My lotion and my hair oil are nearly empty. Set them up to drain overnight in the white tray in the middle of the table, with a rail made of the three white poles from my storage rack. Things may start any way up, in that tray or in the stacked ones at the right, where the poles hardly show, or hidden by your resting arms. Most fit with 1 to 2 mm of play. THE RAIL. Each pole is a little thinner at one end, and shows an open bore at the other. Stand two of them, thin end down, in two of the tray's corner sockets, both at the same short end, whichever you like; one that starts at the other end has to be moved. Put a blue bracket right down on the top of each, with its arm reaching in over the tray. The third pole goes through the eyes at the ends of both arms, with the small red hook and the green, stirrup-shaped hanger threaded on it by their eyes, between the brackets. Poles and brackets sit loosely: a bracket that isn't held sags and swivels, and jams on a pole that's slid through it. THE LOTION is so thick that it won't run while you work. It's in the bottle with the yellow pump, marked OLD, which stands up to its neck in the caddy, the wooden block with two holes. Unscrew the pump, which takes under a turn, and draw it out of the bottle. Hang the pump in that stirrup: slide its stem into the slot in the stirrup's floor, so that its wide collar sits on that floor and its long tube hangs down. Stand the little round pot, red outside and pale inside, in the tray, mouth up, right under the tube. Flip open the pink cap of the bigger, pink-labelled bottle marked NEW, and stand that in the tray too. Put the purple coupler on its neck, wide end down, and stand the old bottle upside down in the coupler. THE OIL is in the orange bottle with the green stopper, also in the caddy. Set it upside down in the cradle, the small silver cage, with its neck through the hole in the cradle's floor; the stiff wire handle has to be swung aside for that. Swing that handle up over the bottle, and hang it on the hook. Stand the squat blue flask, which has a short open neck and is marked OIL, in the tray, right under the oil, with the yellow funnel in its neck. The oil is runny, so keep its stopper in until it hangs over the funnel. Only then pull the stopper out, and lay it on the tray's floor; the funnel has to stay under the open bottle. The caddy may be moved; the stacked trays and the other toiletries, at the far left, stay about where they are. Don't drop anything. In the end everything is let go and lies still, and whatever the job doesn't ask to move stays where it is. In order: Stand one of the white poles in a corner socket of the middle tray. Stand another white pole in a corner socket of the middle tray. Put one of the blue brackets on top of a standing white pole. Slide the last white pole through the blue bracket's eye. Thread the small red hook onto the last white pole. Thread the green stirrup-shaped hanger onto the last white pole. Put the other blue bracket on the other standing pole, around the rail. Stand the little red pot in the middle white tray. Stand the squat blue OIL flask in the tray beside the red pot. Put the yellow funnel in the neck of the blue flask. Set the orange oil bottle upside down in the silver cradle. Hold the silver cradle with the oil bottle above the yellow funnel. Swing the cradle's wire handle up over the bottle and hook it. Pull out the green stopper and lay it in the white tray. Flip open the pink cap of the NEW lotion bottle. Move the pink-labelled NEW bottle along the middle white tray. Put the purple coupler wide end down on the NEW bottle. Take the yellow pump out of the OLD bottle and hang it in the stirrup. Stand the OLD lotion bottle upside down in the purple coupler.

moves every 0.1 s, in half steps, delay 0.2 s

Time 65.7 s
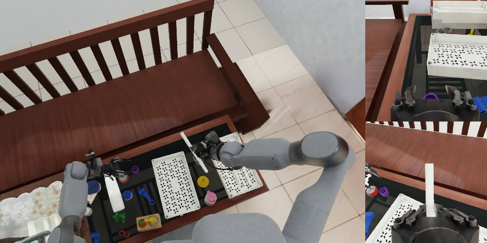C564 R504800362448577538568510573015e603678311 L433844351570565529538500407061e398757251

R437484503520492521490
R457492498511494515490e500536508
R458498502513496515490e500548508 Le492490500
R442494511521496524490 Le492490500
R430510500523492526490
